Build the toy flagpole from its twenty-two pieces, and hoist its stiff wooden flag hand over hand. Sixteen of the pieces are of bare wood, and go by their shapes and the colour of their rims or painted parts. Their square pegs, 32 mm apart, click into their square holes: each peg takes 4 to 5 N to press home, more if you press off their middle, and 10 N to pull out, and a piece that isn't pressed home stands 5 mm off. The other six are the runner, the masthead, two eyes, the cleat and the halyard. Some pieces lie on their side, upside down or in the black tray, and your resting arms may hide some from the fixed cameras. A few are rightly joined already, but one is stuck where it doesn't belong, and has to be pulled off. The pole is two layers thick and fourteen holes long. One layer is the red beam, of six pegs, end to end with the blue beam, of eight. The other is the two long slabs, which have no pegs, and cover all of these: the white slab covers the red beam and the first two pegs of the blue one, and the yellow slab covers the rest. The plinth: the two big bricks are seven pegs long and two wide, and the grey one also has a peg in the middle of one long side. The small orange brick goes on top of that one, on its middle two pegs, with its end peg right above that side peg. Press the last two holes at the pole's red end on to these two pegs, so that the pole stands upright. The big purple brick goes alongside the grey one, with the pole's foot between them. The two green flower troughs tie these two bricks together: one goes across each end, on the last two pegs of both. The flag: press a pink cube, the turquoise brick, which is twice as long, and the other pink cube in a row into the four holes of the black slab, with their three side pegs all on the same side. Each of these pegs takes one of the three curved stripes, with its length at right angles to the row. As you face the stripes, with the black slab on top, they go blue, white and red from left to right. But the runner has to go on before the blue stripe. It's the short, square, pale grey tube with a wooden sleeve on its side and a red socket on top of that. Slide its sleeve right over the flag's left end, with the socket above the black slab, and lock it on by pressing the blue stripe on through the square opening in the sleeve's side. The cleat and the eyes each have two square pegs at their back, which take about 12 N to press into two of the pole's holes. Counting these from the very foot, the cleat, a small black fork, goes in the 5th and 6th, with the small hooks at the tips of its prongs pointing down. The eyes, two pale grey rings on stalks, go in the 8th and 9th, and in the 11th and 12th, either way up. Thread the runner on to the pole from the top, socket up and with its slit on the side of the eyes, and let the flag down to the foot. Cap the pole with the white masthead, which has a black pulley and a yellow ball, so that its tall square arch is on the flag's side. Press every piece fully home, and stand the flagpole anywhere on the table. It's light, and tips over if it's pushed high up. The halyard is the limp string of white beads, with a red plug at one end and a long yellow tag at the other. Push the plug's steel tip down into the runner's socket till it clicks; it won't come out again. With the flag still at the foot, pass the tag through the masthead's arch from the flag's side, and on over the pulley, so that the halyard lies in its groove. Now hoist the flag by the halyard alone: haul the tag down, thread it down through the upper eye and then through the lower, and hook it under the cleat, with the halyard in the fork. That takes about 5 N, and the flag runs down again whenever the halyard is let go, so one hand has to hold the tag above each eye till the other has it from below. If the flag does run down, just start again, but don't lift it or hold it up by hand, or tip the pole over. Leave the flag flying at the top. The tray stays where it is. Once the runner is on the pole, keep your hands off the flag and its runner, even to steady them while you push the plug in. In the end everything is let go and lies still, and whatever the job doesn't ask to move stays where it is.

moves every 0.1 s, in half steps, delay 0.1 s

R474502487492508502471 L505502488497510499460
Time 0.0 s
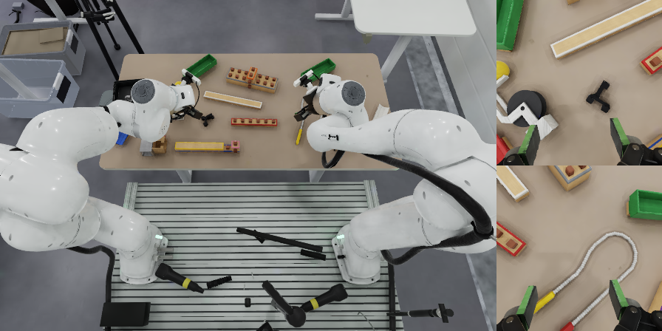C566 R554736422482586548578483560082e602624300 L443737424521587546582510443082e395624304

R445504474486514504471 L508504477495520499460
R432502470485514502475 L509504472494522497460
R439502475484516500484 L507502473495522496460
R445506477484518500494 L510502473495524496460
R439502475485518502500 L510502473495524496466
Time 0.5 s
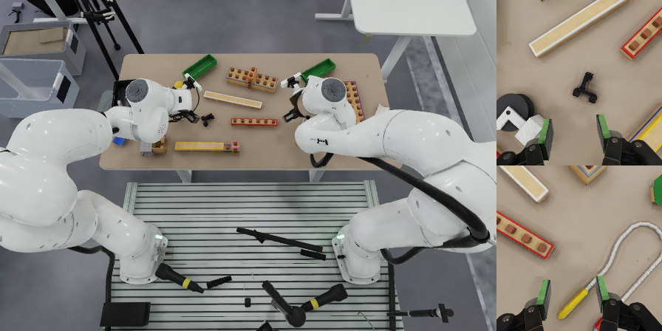C566 R540737415485591539586493551054e598624300 L445739418529588538570507429049e390624303

R441504474485518502500 L510502473495522496475
R441504474484518500500 L509504472497522495483
R439504475486516499500 L508504474497522495492
R439504475486516499500 L508502474496522493500
R441504474485518497500 L510500473496524493500
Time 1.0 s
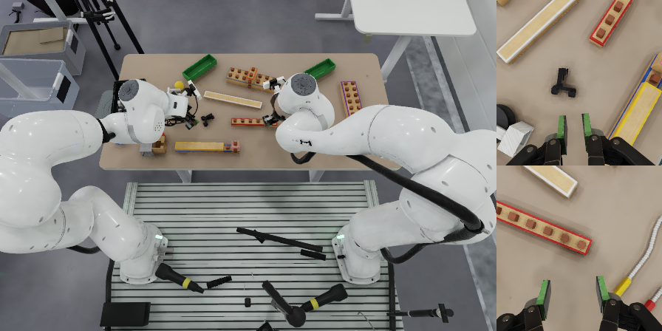C566 R524738407489596527593500537054e593625304 L447740411539588528554503416019e383625302

R439502475485518497500 L510502473498524492500
R438502476485518497500 L510502473499522491500
R439504475486518499500 L510504473499522491500
R438504473487518498500 L510502473499522491500
R440504472486518496500 L508502474499522491500
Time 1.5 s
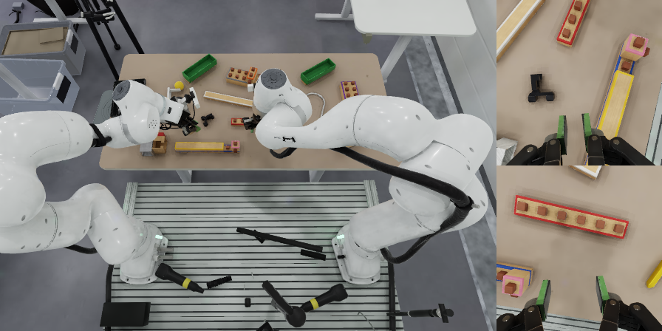C566 R508739400493599515598503520054e589626313 L450741404549586517535499406019e376626303

R440504472485518495500 L510502473501522490500
R439502475486518496500 L511504475501522490500
R443502478488516495500 L509502476501518490500
R453502479491514496500 L508502482500516493500
R460500484493512495500 L506500483500514493500
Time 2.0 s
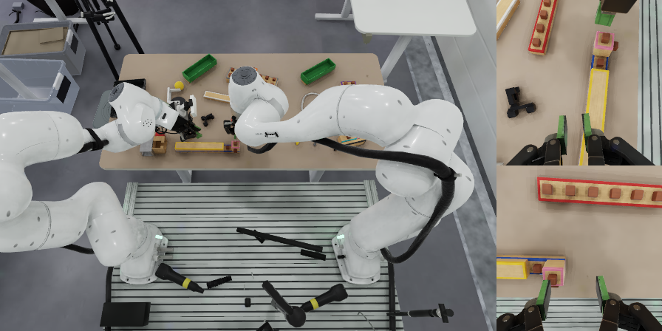C566 R493740392498600504600502504054e583629323 L452742398557582507516498401019e369628304

R470502488494508497500 L506500487500510493500
R476500491494506497500 L506500490501508495500
R483500494496506498500 L504500491501506497500e499500498
R492500498 L504500491501508495500
L505500488503510494500
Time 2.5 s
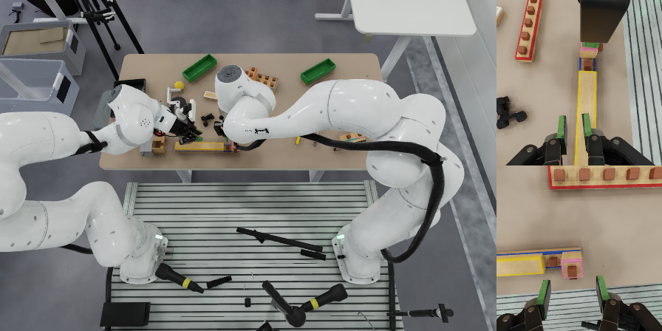C566 R486740390500600499600500497054e580632329 L453742395561579503507498400019e366629305

L505502485500512493500
L507500484500512493500
L505500488500510493500
L504500491501508495500
L503500494
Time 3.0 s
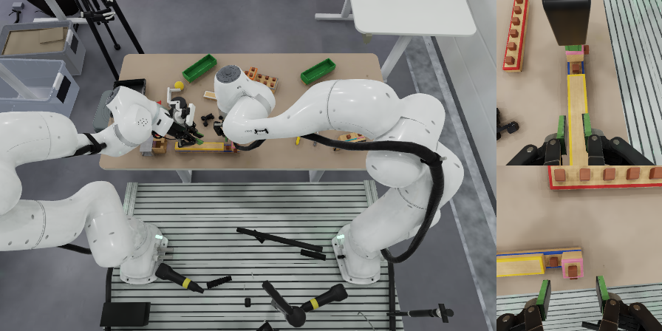C566 R486740390501600499600499497054e580632329 L454743391565576498497500400019e364630306

hold
hold
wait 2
R500500500500514504500
R502502499500530512500
R505504497499534514500
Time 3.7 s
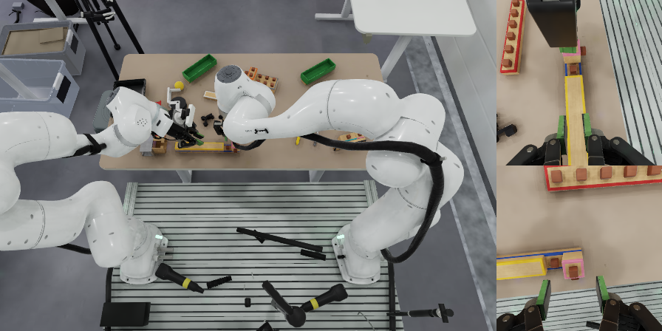C566 R486740390499600499599501489054e580632328 L454743391565576497496500400019e363630306

R510504497498534513500
R505502497497534511500 L523498500501500509500
R503502498498532513500 L546496499501500518500
R503500498500518507500 L537500499501500518500
R505500497499516505500 L526504501499500514500
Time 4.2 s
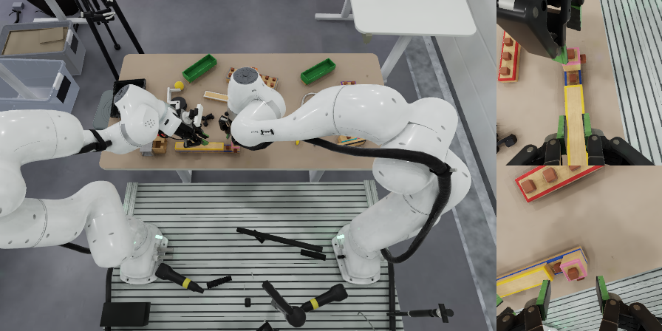C566 R487742390488599499591511460054e583630324 L460742390560580497495500400019e367629307

R502500499497520506500 L519500501500500512500
R502500499498520508500 L530498499501500513500
R503500498499514505500 L522504501500500512500
R503500498498520508500 L504504502501500506500
R504502500495530512500 L496502500
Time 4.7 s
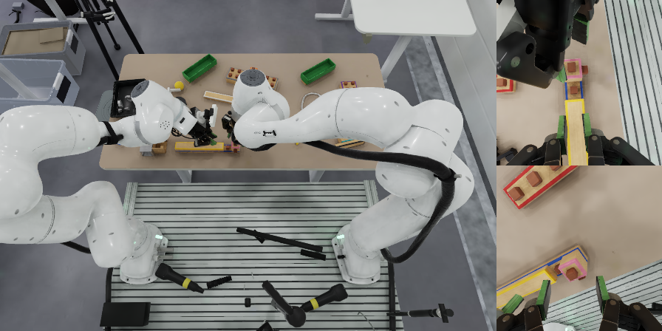C566 R487742390482598499581514443054e584629322 L467742390553585497495500400019e375626309

R508504498494532513500 L496502500
R505502497494532513500
R503500498492534514500
R506502499491534512500
R506502499491532512500
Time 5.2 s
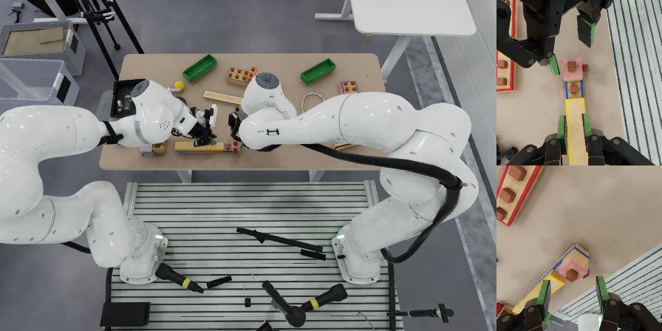C566 R488743389472596500559517421054e585628319 L466742390552585497495500400019e376626308

R504502500491532512500
R506502499489532513500
R508502498489532513500
R506500499489532513500
R506502499488532511500
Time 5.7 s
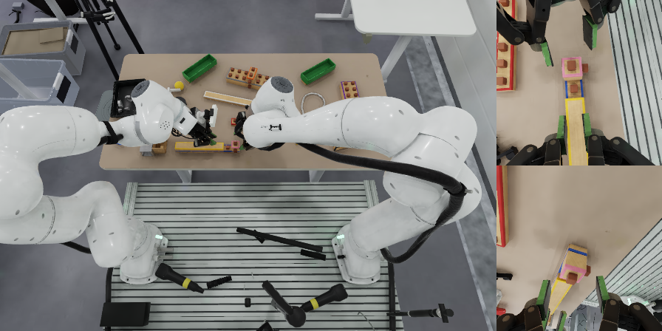C566 R489744390461592500531513406054e586627317 L466742390552585498495500400019e376626308

R504502500486532513500
R504502500486530513500
R506500499486530513500
R505500497485530514500
R503500498492518507500
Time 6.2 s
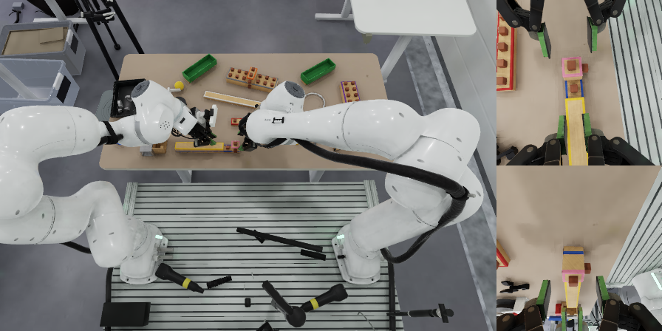C566 R490744389452588500501501400054e587627315 L466742390552585498495500400019e376626308

hold
hold
hold
R504498502
hold
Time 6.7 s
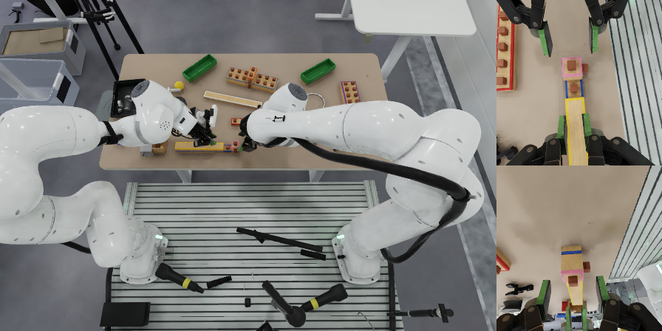C566 R490744389450587501496499400054e587627315 L466742390552585498495500400019e376626308

hold
hold
hold
R502502496500498516510 L503498501499500510500
R504506495500498532510 L504498500500500521500
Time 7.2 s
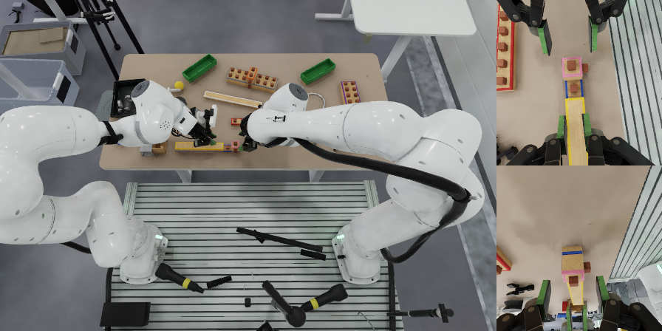C566 R490744389449586501496499400055e587627315 L466742390551586498495500400019e376626308

R509510495502498538508 L507494500499500526500
R504508495502498538500 L505494501500498523500
R498502497501500522500 L501496502499498514500
R501502502501500506500
R496500500
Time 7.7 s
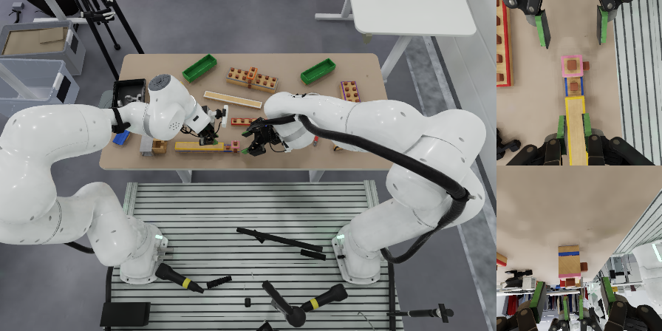C566 R492746388428570501498499400064e588626315 L468741390536593498496499400019e383625307

R496498500
hold
hold
R482518501 L509514499
R466534501500502500500 L515528498
R467532503 L516526500
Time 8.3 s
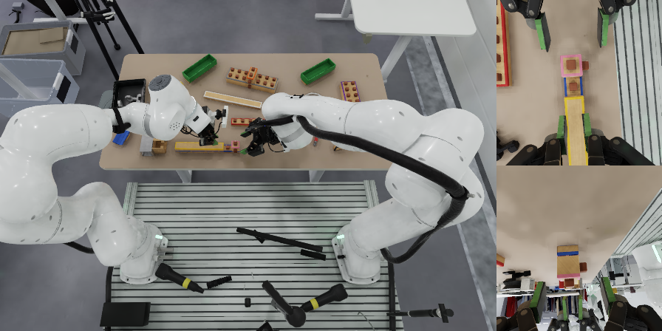C566 R490747388429570500498499400064e587627316 L468743390536593497496499400019e384625308

R475524505 L514522501
R481514504 L512518500
R478520501 L514524501
R480522502 L510522501
R484512505 L505514501
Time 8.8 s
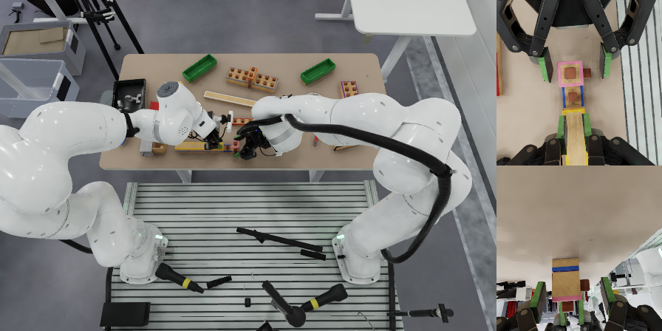C566 R484754388429571501497498400064e583630325 L471749390535593498496499400019e390624312

R488510503 L501512502
R488510500 L503512501
R494506501 L503512501
L500516500
L500522500
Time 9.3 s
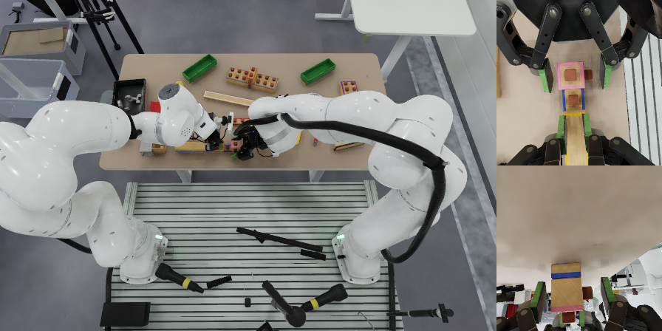C566 R482755388429570501497499400064e581631327 L472751390536593498496499400019e392624313

R498500501500502500460 L500520500
R498500501500502500460 L500520500
R500500500 L500500500500500500500
R500500500500500500510
R499500498500500500518
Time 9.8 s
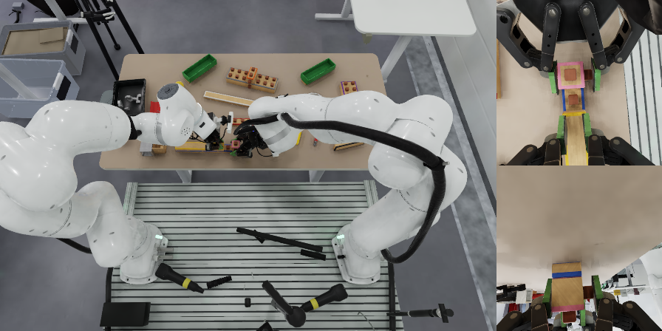C566 R482755389429570502496499400043e581631327 L472751390537593497496499400019e392624313

R499500498500500500518
R499500498500500500511
hold
hold
hold
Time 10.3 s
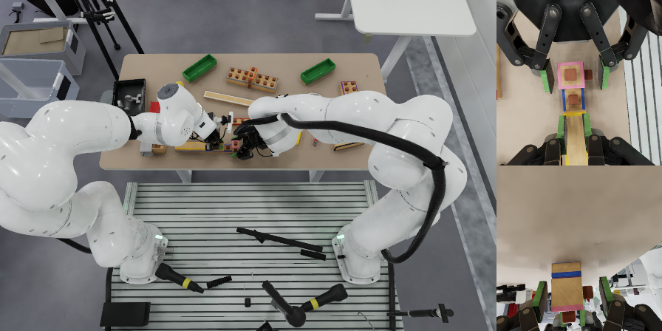C566 R482755389429570502496499400061e581631327 L472751390537593497496499400019e391624313

R504500500500500484500 L499498498499500487500
R509498499499498466500 L499496498500498472500
R508494498498498457500 L496500498501498474500
R512494497498498457500 L498506497500500484500
R518502503497498463500 L505506501500500493500
R513500502497500471500 L504506502
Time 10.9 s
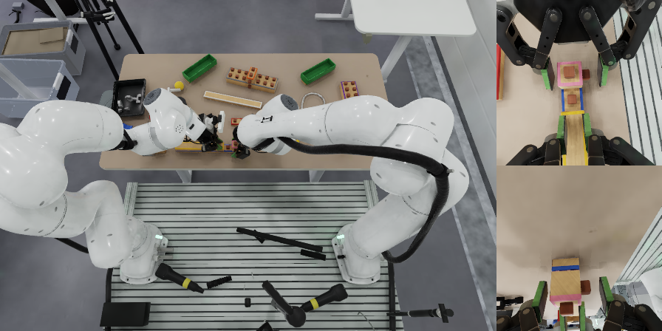C566 R484755388450587500498499400061e581630324 L471751390552585497496499400019e387625314

R510496501498500469500 L501510502
R509500499500500479500 L500510500
R504500507501500490500 L498510501
R502504503 L498510501
R503504501 L498510501
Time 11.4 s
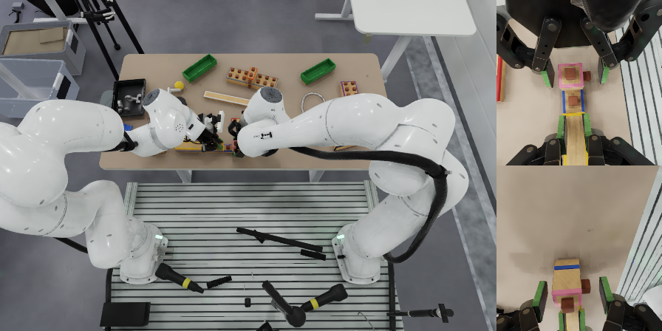C566 R485754388466594499498499400061e581630324 L472751390553585498497499400019e387625315

L498510501
L498510501
L498510501
L498510501
L498510501
L498510501
R501502502500500500460 L498512501
R499502503500500500460 L498516501
R498500501500500500460 L498514501
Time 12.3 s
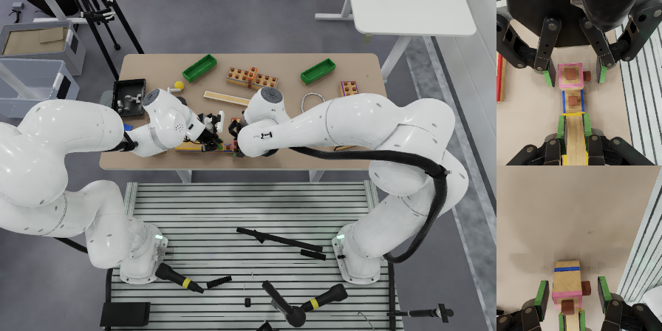C566 R485755388466594499498499400053e581630324 L472751390553585497497499400019e387625315

R500500500500500500460 L497514499
R499500498498500501460 L497516499
R499500498498500501460 L497514499
R499500498500500500460 L497516499
L497516499
